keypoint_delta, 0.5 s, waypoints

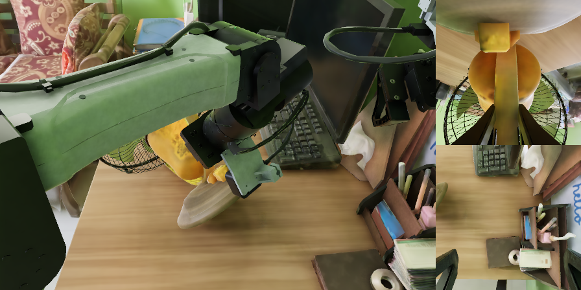R 253 255 336, -3 89 45, 100 2 3, 98. L -26 360 403, -32 78 53, -74 14 -66, 21. Camera 560, -1 67 74, 100 1 0

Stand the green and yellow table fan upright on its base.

L513537491474464523443475496
